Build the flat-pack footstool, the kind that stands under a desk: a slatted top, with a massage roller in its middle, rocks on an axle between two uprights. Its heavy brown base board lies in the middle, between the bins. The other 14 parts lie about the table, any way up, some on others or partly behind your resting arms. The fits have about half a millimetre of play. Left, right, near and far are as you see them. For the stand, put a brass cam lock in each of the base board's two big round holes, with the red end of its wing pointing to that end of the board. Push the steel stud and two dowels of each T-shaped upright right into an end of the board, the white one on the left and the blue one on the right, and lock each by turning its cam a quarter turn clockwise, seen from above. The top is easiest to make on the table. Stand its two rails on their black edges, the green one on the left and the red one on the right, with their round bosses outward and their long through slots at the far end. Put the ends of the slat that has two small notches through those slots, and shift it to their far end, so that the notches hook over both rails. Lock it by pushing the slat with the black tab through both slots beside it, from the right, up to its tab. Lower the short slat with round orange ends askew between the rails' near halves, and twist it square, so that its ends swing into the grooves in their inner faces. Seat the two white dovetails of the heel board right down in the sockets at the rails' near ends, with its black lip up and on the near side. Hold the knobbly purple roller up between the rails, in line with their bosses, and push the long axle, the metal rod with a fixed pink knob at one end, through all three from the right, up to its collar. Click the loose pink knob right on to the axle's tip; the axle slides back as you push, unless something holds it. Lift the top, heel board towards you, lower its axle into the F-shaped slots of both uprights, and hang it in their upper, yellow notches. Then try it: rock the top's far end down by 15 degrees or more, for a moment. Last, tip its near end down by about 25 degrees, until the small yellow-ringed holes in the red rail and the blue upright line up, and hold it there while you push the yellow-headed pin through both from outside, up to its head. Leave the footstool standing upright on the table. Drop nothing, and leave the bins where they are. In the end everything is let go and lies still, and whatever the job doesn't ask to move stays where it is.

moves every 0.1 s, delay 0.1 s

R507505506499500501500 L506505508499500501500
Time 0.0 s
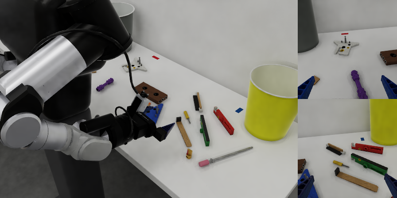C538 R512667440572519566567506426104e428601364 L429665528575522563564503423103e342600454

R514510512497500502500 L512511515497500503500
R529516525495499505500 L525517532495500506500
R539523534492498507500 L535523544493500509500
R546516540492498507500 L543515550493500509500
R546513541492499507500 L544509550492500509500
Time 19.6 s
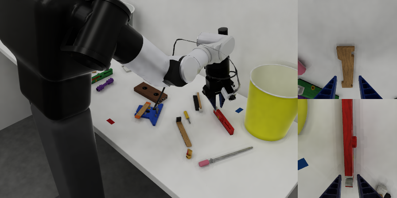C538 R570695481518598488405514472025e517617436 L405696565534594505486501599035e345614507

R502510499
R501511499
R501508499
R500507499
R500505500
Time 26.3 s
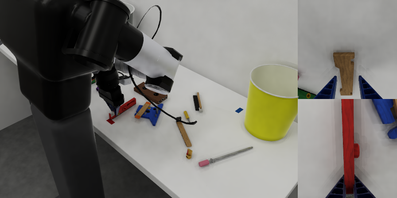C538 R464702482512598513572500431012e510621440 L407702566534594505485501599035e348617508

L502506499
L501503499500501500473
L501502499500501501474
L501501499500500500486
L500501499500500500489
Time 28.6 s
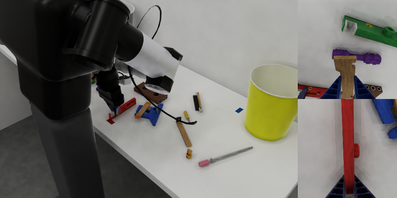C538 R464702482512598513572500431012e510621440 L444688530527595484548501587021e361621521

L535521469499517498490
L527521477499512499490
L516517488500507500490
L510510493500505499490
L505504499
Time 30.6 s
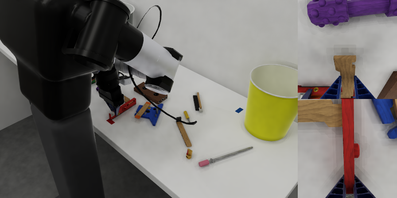C538 R464703482512598513572500431012e510621440 L462698514525594476568500573021e379630521

L504500496
L504500495
L503500496
L501500498
hold
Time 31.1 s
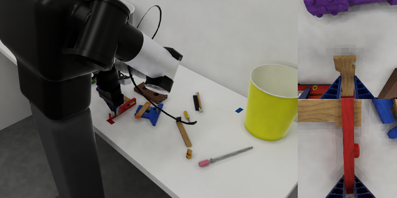C538 R464703482512598513572500431012e510621440 L464698512525594476568500573021e380631521

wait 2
L501500500499499500490
L502500501499499499490
L504500503
L504500504
L503500503
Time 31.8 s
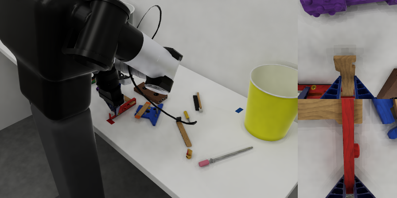C538 R464702482512598513572500431012e510621440 L465698513526593476568500573021e381631521

L504499503
L505499504
L504500504
L503499503
L502499502
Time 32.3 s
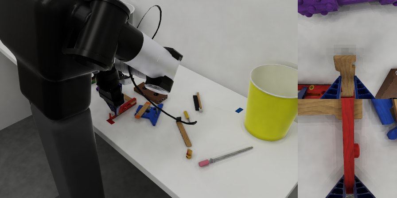C538 R465703482513598513572500431012e510621440 L466698514525593475568501573021e382631521

L502499502
L502499502
L502499502
L502499502
L502499501
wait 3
R499500499500500500514
R500500500500500500510
R501500500500500500507 L499500499
R505501501 L497501498
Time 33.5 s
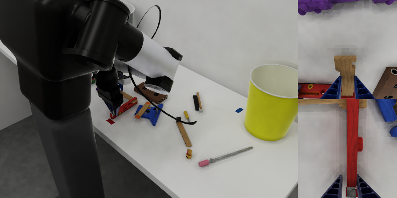C538 R463702482512599513573500431022e510621440 L467697515527593476567500574021e382631522

R503490499 L497501498
R500478498 L497501499
R502468510503516506511 L498501499
R506464520505531512511e517492491 L498501499
R510473526505539515506e515496485 L498501499
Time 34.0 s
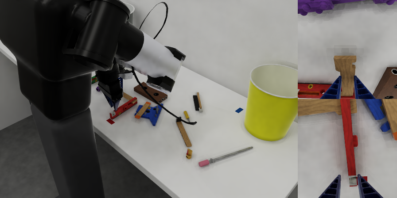C538 R464693483508599513560506420029e512620438 L467697515527593476568500574021e382631522

R510482530505542516500
R512491528502544518500
R511496528500543519500
R512502527498543519500
R512506527496543519500
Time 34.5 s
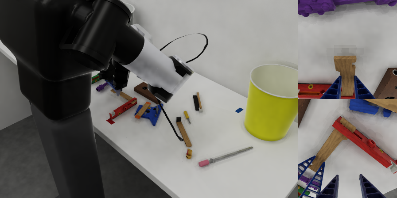C538 R468686498488597519482517403032e515622430 L466698514526593476568500574021e382631521

R510512522495536516500
R508515518496528513500e483513494
R505513511497518509500e488509496
R505510506498511505500
R503505503499505502500
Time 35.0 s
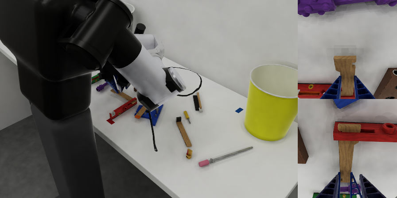C538 R471691508475594523434501425032e509628426 L466698514526593476568500574021e382631521

R502502501
hold
hold
hold
R500506502
R498511503
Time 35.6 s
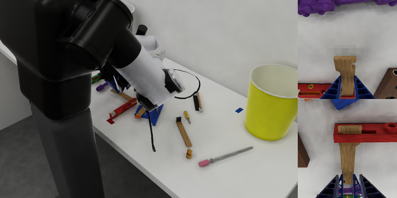C538 R472692508475594523432500427032e508629426 L466698514526593476568500574021e382631521

R498513502
R498511501
R499508500
R498507500e504497502
R499508500e505496503
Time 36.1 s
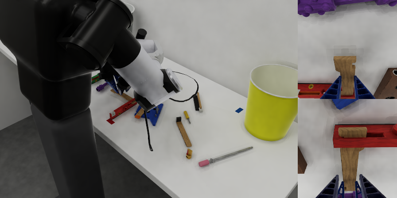C538 R470697510474594524432500427032e506629427 L466698514526593476568500574021e382631521

R501507500
R500507500
R499505500
R500502500
hold
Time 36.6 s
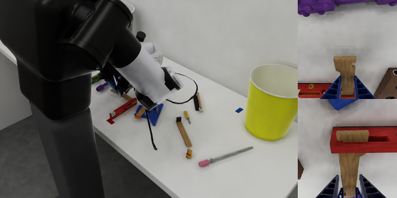C538 R470699510474594523432500427032e507629428 L466698514526593475568500574021e382631521

R500501500500500500477
R500501500500500500477
R501501499500500500488
R501501499500500500489
R501501499500500500489
R501500500
R501500500
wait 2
L501500500500500500514
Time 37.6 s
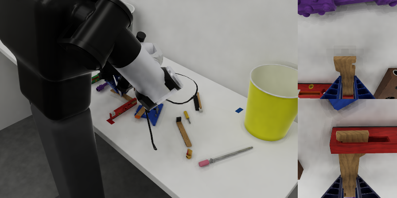C538 R470700510474594524432500427021e507629428 L466698514526593475568500574021e382631521

L501500500500500500510
L500500500500500500506
hold
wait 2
R500499500501501501490
R500497501502502502490
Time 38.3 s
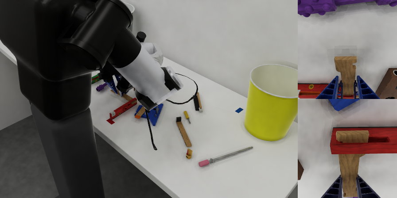C538 R470700510474594524432500427021e507629428 L466698514526593475568500573030e382630522

R500498501 L498491503
L495482505
L487482514506512498500
Re506496501 L479486519513524496500
Re507496501 L474493522516530497500
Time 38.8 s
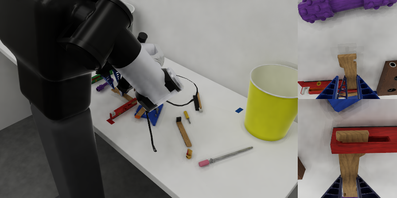C538 R471699510473593525430500428021e507629426 L462692518525594478577495564030e379627525

L472499520517534497500
L472501521517536498500
L471501521517536500500
L471501521516536501500
L471501521516537502500
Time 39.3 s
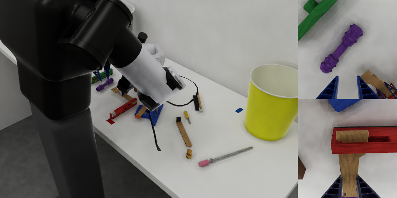C538 R471699511473593525431500428021e509628427 L448691530519598494598480498030e370615534

L471501521516537503500
L471501520515536504500
Re506496502 L475501516512530505500
Re506495502 L480501512509524505500
L488500508506516503500
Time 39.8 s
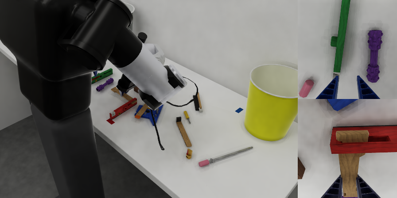C538 R470699511473593526430500428021e510627427 L434692540514599509577495436030e364604539

L493499506504509502500
L497500503502504501500
Le498502497
hold
hold
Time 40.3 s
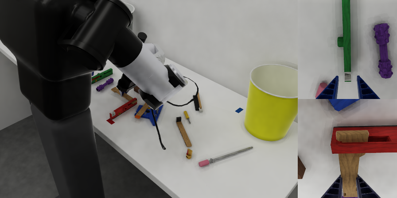C538 R470699511473593526431500428021e510627427 L431692542513598512569500427030e363602539

hold
hold
L500508502500500500492
L502515502500500500492
L500512500499500500495
L501510500
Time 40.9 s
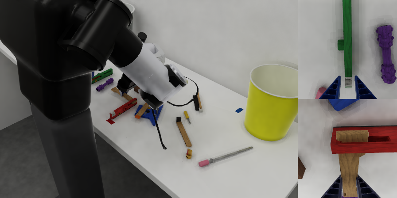C538 R470699511473593526431500428021e510627427 L432695543513598512569500427023e363604538

L501511501
L501511500
L501509501
L502507501
L501505501
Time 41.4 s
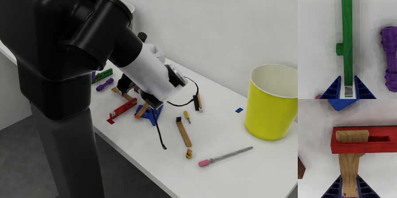C538 R470699511473593526431500428021e510627427 L432700543513599512569500427022e364607537

L501504501
L501505500
L502506500
L502505500
L501502500500500500478
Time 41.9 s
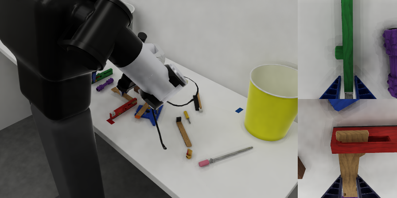C538 R470699511473593526431500428021e510627427 L432702543513599512569500427022e365608537

L501500500500500500478
L501500500500500500489
L501500500500500500489
L501500500500500500489
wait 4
L500490499
L500481499
L505467487
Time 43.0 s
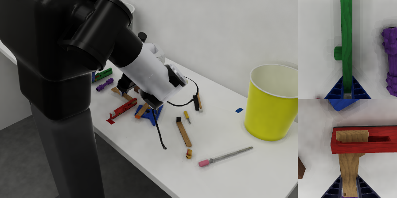C538 R470699511473593526431500428021e510627427 L432700543512599511569500428012e365608537

L509458473501499499490
L515471456
L517486449500500499490
L515507444498499500490
L515521450
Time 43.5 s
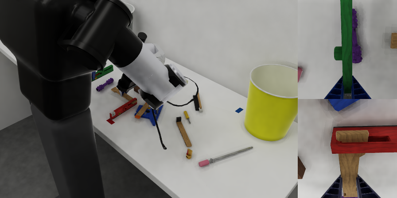C538 R470699511473593526431500428021e510627427 L437689525512598513571500430012e369612536

L508528462
L505529476500499500490
L501522487
L499514489
L500507497
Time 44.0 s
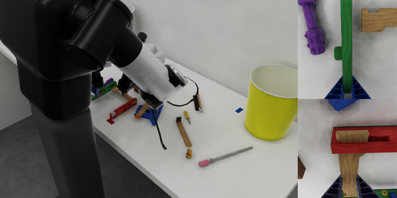C538 R470699511473593526431500428021e510627427 L441700510512598513572500431012e375624527

L499503498
hold
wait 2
L503501495
L507501492
L506500494
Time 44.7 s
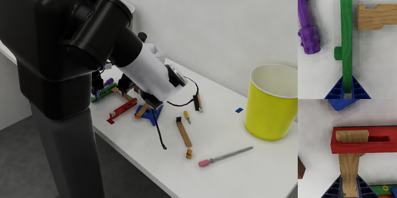C538 R470699511473593526431500428021e510627427 L442702508512598513572500431012e376626526

L505500497
L505500496
L506500495
L505500497
L504499497e507499505
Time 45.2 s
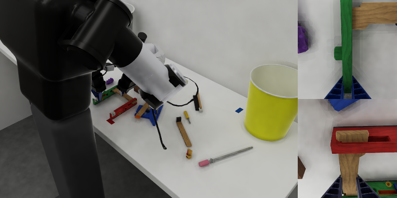C538 R470699511473593526431500428021e510627427 L445702505512598512572500431012e379628525

L504499497e508498506
L505500497
L504500498
L502500499
hold
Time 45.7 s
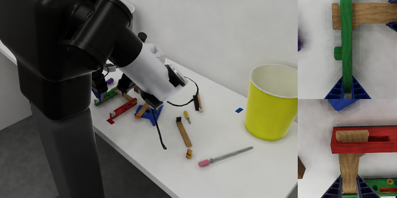C538 R470699511473593526431500428021e510627427 L447702504512598512572500431012e382628525

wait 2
L499499499
L498499498
L497500497
L496500496
R501501500499500499490 L495500495
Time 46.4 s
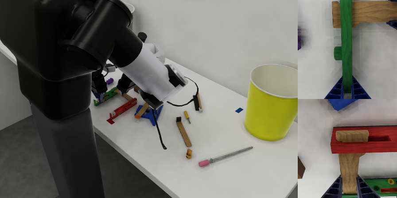C538 R470699511473593526431500428021e510627427 L446702503512598513572500431012e382628525

R501502501 L495500495e500497505
R502502501499500498490 L498501498e502496507
R503502501 L501503501499502500490
R502501501 L501502500
Re503496503
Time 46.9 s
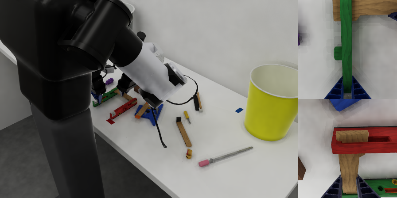C538 R471700511475594524431500428022e510626428 L445703502512598513572500430012e382627527

Re504496503
hold
hold
hold
R500500500500500500514 L500500499500500500514
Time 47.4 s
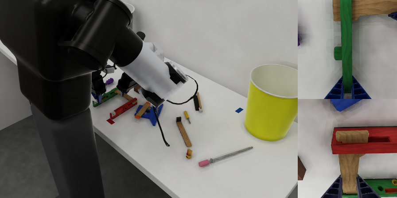C538 R471700511475594524431500428022e511626429 L445703503512598512572500430012e382627527

R500500500500500500510 L500500500500500500510
R500500500500500500506 L500500500500500500507
hold
R502489496 L499490500
R505479493 L497481499
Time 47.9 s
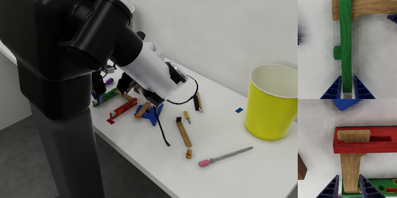C538 R471699511475594524430500428031e512625428 L445702502512599512572500430021e383627527

R518473483 L510474496498498501500
R528473472 L522471492496496502500e534500508
R539482460 L543477491494493502515e552502506
R542489455 L554487491492491504515
R546496451 L558494491492489505508
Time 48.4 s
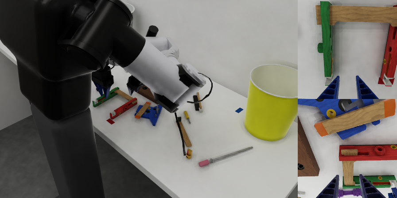C538 R485688496475594524431500428031e522620414 L456691497507600504576497435031e398627528

R545498452 L556497490492489506500
R545502452e505484449 L556500490492490507500e561484494
R545504452e500484453 L556503491492490507500e560477494
R537506460 L546506495495492506500
R532509468 L535508494496493505500
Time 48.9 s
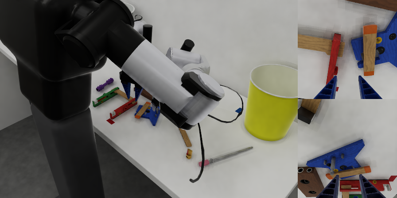C538 R508688471475594524431500427031e527610389 L485690490496599489587497450035e427623523

R519507480 L522507497497495504500
R513505487 L514504499498496502500e518484501
R504502495 L506502501e510487506
R502501498 L501502505
L499501502
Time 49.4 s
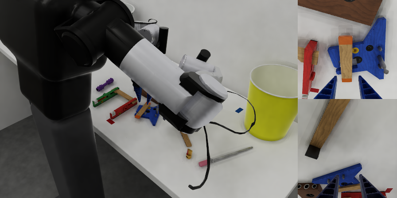C538 R516691463475594524431500428031e527607382 L494692488493598484590499456035e438617519

hold
hold
L499507500
L498512499
L497510498
L498509498e504494503
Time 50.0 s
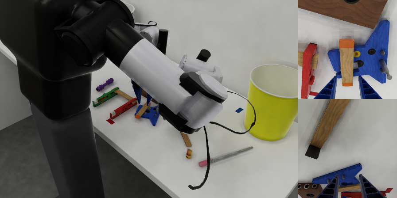C538 R516691463475594524431500428031e527607382 L493695488493598484590499456035e438618519

L499509499e505493504
L499508503
L499507500
L499505499
L499506499
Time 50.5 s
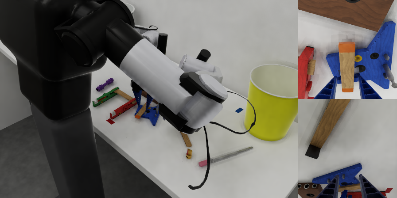C538 R516691463475594524431500428031e527607382 L493698488493598484590499456035e439616520

L499507499e504496500
L498507499e504495501
L499503503501501501474
L500501501501500501474
L500500500501500500486
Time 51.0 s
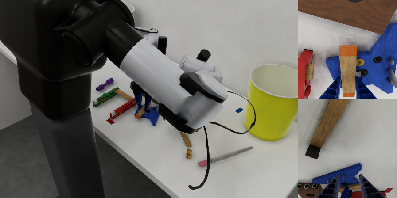C538 R516691463475594524431500428031e527607382 L493701487493598484590500456022e439616520

L499500500500500500489
L500500500500500500489
L500501500500500500489
L500500500
hold
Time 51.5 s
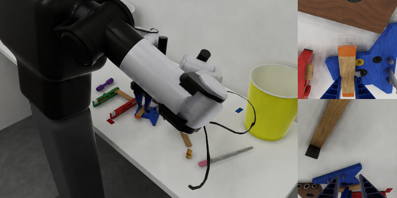C538 R516691463475594524431500428031e527607382 L493701487493599485590500456021e438616521

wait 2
L498490500
L497480501
L475477505500490500490
L453478509501480499490
L439488511500479499490
L439494507499479499490
